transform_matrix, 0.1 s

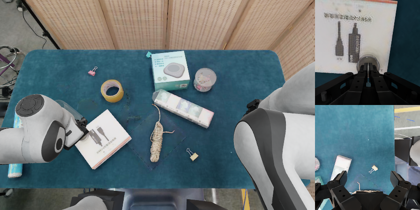R 321 -250 302, -3 -2 -100, -100 1 3, 85. L 301 344 80, -1 0 -100, -80 60 1, 3. Camera 173 1 840, 36 4 -93, 11 -99 0
right matrix: -0.011 -0.999 -0.030 0.321 -1.000 0.011 -0.016 -0.250 0.016 0.030 -0.999 0.302; gripper: 0.085
left matrix: -0.605 -0.796 -0.015 0.301 -0.796 0.605 0.004 0.344 0.006 0.014 -1.000 0.080; gripper: 0.003

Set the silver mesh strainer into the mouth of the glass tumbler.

left matrix: -0.606 -0.796 -0.001 0.299 -0.796 0.606 0.004 0.342 -0.003 0.004 -1.000 0.139; gripper: 0.000
